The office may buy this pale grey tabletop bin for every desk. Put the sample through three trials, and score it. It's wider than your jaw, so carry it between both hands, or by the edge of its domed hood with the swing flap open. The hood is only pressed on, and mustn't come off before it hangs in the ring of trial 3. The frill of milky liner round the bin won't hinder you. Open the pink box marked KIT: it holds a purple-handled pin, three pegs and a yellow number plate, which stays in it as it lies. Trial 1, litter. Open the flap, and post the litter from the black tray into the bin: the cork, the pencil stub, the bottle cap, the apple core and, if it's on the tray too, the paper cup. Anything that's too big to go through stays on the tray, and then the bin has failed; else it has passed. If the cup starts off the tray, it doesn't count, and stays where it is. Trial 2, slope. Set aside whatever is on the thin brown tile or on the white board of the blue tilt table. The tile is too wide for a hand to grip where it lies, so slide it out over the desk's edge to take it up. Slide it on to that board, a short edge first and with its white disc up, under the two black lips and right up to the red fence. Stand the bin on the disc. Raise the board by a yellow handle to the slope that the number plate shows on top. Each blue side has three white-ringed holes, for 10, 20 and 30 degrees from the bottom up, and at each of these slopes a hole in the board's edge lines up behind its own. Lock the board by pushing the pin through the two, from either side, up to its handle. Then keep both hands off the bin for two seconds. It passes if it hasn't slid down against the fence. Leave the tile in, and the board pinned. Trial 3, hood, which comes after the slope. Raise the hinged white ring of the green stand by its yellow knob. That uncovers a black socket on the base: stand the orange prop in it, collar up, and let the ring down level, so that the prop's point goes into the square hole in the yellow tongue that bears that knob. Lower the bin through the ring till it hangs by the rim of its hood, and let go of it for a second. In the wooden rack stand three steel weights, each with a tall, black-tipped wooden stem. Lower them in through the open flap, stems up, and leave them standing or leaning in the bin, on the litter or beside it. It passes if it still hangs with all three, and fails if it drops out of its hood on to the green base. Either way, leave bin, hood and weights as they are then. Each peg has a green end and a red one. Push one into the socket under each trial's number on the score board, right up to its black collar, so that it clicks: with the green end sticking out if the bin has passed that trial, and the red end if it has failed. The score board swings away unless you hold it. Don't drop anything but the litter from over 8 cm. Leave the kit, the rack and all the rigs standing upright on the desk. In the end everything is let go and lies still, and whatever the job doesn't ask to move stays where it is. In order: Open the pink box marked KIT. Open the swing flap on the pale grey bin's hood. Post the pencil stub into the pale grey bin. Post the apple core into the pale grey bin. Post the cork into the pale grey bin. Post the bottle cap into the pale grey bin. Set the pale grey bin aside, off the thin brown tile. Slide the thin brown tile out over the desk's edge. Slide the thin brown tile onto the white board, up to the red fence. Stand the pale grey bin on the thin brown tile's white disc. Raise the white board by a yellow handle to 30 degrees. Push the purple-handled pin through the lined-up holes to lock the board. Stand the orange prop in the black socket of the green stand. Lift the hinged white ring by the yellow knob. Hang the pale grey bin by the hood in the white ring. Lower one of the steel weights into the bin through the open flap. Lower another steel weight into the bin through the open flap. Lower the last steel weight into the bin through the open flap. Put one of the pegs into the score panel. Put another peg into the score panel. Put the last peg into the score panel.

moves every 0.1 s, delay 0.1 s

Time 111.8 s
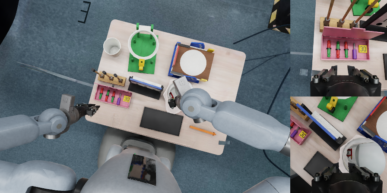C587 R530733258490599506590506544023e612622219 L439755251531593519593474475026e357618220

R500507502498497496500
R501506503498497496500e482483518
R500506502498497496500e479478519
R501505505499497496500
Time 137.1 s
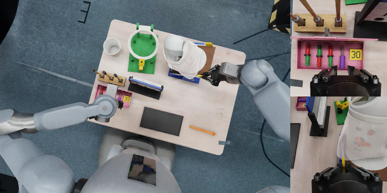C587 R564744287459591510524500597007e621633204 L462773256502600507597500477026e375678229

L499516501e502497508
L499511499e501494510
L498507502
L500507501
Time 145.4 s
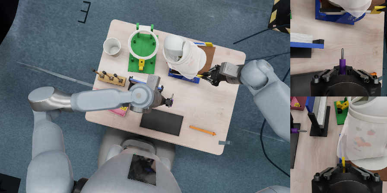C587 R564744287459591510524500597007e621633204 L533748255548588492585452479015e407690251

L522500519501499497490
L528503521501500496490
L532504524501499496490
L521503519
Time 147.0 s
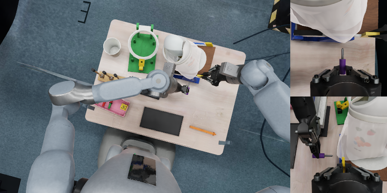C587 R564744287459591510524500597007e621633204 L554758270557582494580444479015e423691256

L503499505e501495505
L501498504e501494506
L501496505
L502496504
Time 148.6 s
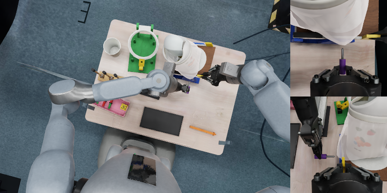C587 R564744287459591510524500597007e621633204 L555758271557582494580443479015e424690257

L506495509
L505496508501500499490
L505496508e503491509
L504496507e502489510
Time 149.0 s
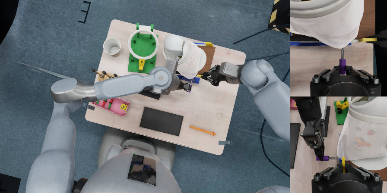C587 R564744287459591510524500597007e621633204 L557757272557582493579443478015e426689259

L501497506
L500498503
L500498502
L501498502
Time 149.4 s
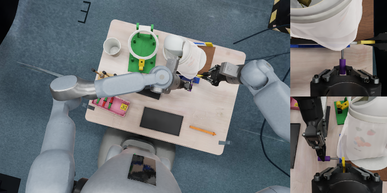C587 R564744287459591510524500597007e621633204 L557757274557582494579443478015e426687261

L501498502
L501498502
L501498502
L501498502
L501498502
L501498501
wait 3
R500501500 L500500500499501501490
L499502500
L499502502
L499502501
hold
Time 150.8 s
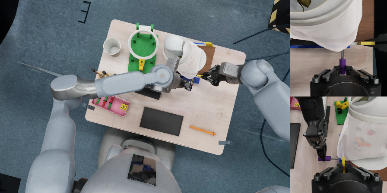C587 R564744287459591510524500597007e621633204 L557757274556582493579443478015e426687261

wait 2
R501501500500500501494 L498502500
R501502500 L498503499
L499502500
hold
L500501502
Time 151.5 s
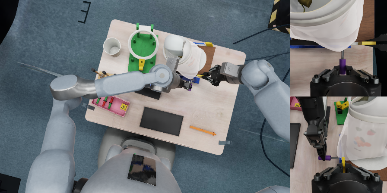C587 R565744287459590510524500597007e621633204 L557757274556582493579443478015e426687261

L501501505
L501501507
L502500507e502492507
L501500506e501491508
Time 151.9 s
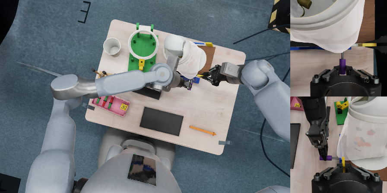C587 R565744287459590510524500597007e621633204 L557758275556582492579443478015e427686262

L501500508
L501501508
L500501505
L500501503
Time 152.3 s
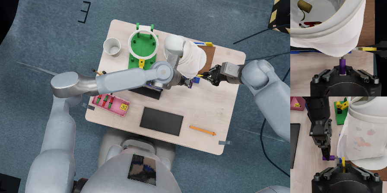C587 R565744287459590510524500597007e621633204 L558758278557582493579443478015e428684264

Le499496503
Le499496503
hold
hold
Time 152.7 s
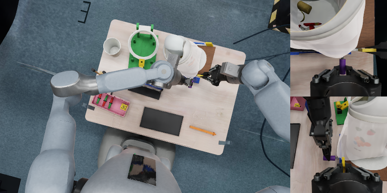C587 R565744287459590510524500597007e621633204 L558758278556582493579443478015e428683264

hold
L500500504
L501500506
L501500507
L501500507
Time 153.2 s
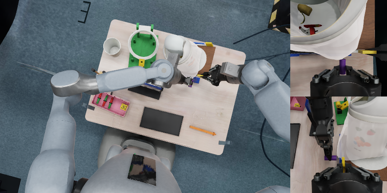C587 R565744287459590510524500597007e621633204 L558758279557582492579443478015e428683265

L501500508
L501500508e503491507
L501500506e502490508
L500500504
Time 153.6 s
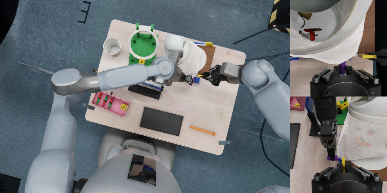C587 R565744287459590510524500597007e621633204 L559758281556582492579443478015e429681266

L500500504
L500500503
L500500503
L500500503
L500500503
L500500503
L500500503
L500500503
L500500503
L500500503
L500500503
L500500503
L500500503
L500500503
R500500500500500501518 L500500503500499500514
R500500500500500501518 L500500503500499500512
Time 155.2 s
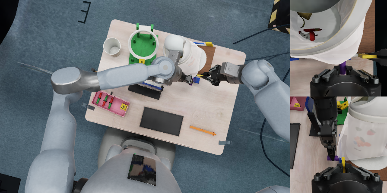C587 R565744287458590510524500597007e621634204 L559758281556582492579443478016e430680267

R500500499500500500515 L499500503500499500510
R501499500500500500505
L500499497
L501499497
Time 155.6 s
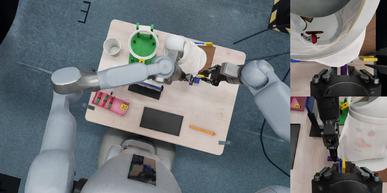C587 R564745287458590510524500597024e622633203 L559758283556582493580444479026e428680267

L501499497
R505492499 L495492495
R508484498 L490486493
R512478494 L483476493501503497508
R512476489 L478470491503506495508
R511486479500501497506 L474470495504508493506
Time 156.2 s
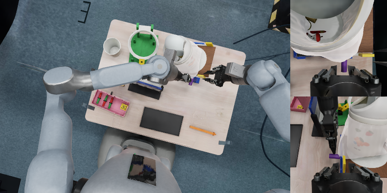C587 R568738285458590510524500597024e623631200 L553752283558581494579443477030e422678267

R507497472499501495506 L476471496504509491500
R503504465498500495500 L474474499504509491500
R501502478e504503483 L485484497503506495500e478481502
R501503478499500497500e504505482 L486484498502505495500e480478503
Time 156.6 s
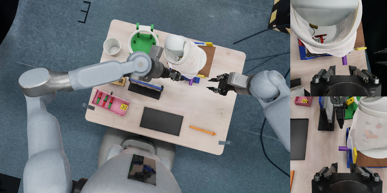C587 R572737275464593510525500597029e626629190 L541742285566575493569436465033e405671265

R502506472498501495500 L481478499503508493500
R502508464498501494500 L472477507504508492500
R499505475499500496500 L485484501502506494500
R499505476499500496500 L485484501501505494500e483478499
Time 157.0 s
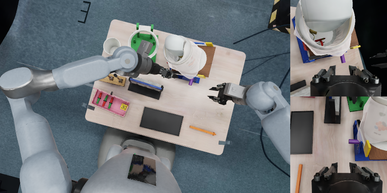C587 R573739265470595509526500596029e627629183 L534734286571569490560432457033e396664264

R502508472499501494500 L480479503502507492500e479473498
R501511464498501494500 L470478511503507492500
R498507475498500497500 L482486504501505495500
R496510476498500497500 L482487505500504494500
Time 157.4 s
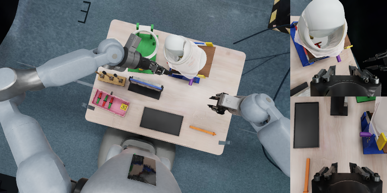C587 R573742254478597507527499596029e628629176 L525726290578561486548428450033e388655261

R498515473498501495500 L479480505501506490500e486480496
R495519465497501495500 L470481513501505491500e484477495
R496512477498501497500 L481489508501504495500
R495514478498501497500 L485490506500503495500
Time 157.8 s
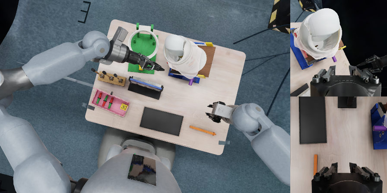C587 R573748245484599506529499596029e628630174 L518719292583552481535424445033e383650259

R496520475498501495500 L482486503499504493500
R493525467497501495500 L477486509500503493500e493484498
R493525469497501495500 L482488508500503494500e497482502
R494525469497500495500 L486492505500503495500
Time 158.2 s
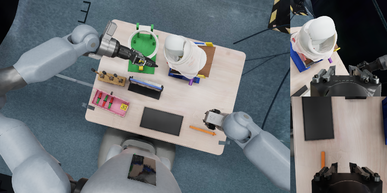C587 R571757234491600504531499595029e628630177 L510712295587542476523421443033e381647258

R497522472498500495500 L489494503500502496500
R501512483498500496500 L493498501
R500510485498500497500e496491523 L498500499e502488504
R500511488499500497500 L500500497e504485506
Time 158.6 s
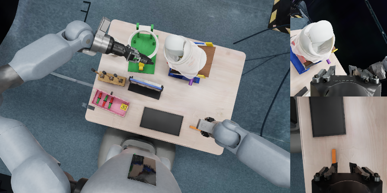C587 R571763227496600502532500595029e627626186 L507710297589539475519421442033e380644258

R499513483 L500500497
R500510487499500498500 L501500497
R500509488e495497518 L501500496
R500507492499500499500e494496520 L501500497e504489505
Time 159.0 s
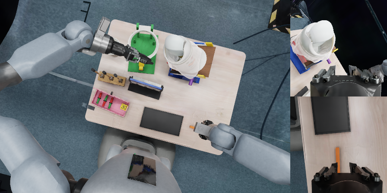C587 R571768222499600501532499595029e625626192 L507711297588540475519421442033e381640260

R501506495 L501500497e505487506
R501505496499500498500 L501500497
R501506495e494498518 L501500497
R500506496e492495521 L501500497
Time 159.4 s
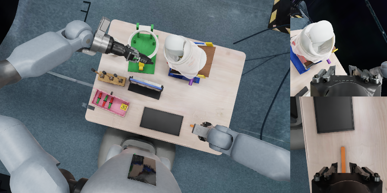C587 R570770220501600500532500595029e623625198 L507710297588540475519421442033e382637261

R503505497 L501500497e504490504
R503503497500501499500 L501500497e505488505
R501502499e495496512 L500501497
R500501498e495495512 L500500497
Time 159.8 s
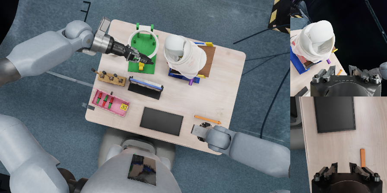C587 R570772219501600500533500594029e622624203 L507710297588540475519421442033e383635262

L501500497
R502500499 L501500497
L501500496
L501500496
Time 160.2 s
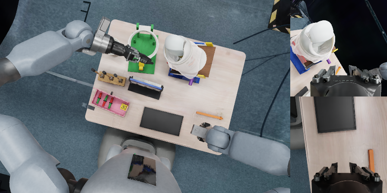C587 R570772219502600500533500594029e620623206 L507710297588540475519421442033e383634262

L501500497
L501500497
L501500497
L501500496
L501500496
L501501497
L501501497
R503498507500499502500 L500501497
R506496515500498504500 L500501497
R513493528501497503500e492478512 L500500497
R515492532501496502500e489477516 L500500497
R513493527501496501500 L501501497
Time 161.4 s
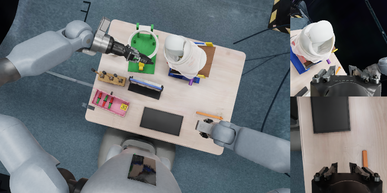C587 R573769228496600499529502596029e619617208 L507710297588539475519421442033e383634263

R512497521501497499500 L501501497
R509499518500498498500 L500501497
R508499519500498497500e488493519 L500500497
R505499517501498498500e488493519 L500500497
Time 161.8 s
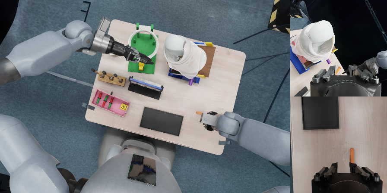C587 R577769234497600499526502596029e616614211 L507710297588539475519421442033e383634263

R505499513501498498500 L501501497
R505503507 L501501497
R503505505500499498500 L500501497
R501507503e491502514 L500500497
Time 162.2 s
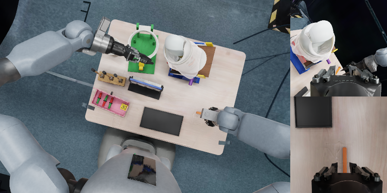C587 R579769238500600500524500597029e612612217 L507710297588539475519421442033e383634263

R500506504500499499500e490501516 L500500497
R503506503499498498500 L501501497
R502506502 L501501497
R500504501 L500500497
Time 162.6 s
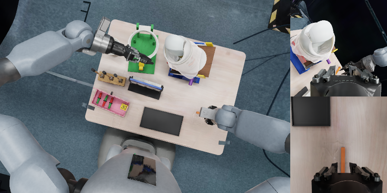C587 R579771240501600499523500597029e610613221 L507710297588539475519421442033e383634263

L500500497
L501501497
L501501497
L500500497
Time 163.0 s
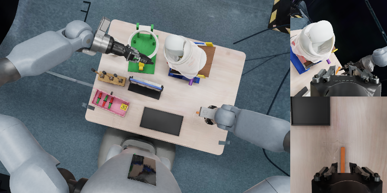C587 R579772240502600499523500597029e609614222 L507710297588539475519421442033e383634263

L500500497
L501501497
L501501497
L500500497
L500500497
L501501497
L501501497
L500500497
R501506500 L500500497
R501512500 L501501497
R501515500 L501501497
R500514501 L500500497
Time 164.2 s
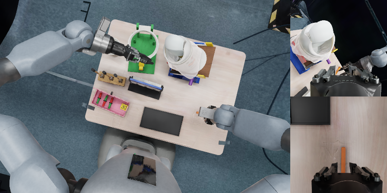C587 R579775239502600499523501597029e609616223 L507710297588539475519421442033e383634263

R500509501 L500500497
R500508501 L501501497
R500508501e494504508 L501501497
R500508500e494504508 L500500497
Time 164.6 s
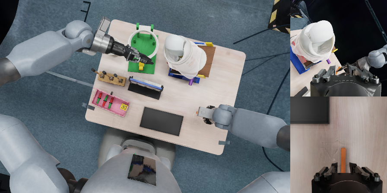C587 R579779240502600499523501597029e608620225 L507710297588539475519421442033e383634263

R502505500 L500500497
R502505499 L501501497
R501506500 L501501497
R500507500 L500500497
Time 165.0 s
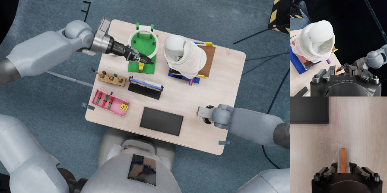C587 R580782239502600499523501597029e607621226 L507710297588539475519421442033e383634263

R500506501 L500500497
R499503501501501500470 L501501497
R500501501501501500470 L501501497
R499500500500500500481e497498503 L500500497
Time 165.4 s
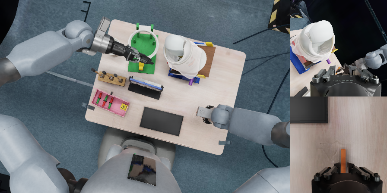C587 R580783240502600500523500597012e606623227 L507710297588539475519421442033e383634263

R500500499500500500489e497498503 L500500497
R500500500500500500489 L501501497
R501500499500500500489 L501501497
L500500497
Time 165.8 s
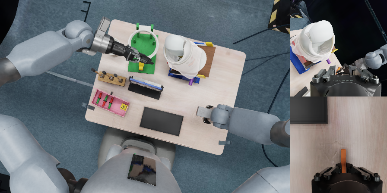C587 R580783240502600499524500597011e606622228 L507710297588539475519421442033e383634263

L500500497
L501501497
L501501497
L500500497
L500500497
L501501497
L501501497
L500500497
L500500497
L501501497
L501501497
L500500497
R500491500 L500500497
R500483500 L501501497
R496475503501496500490 L501501497
R493471504502492500490 L500500497
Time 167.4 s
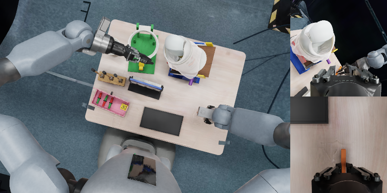C587 R580779240502600500522500597011e606618227 L507710297588539475519421442033e383634263

R487471508503487500490 L500500497
R482474510504483499490 L501501497
R479476511504482498490 L501501497
R479476511504482498490 L500500497
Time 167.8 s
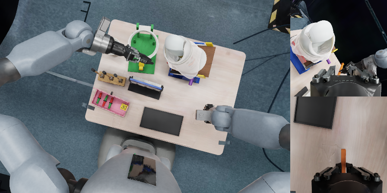C587 R574767244503600506499494600011e602607228 L507710297588539475519421442033e383634263

R479477512504482498490 L500500497
R480477512504482498490 L501501497
R480478512504481498490 L501501497
R480479512505481498490 L500500497
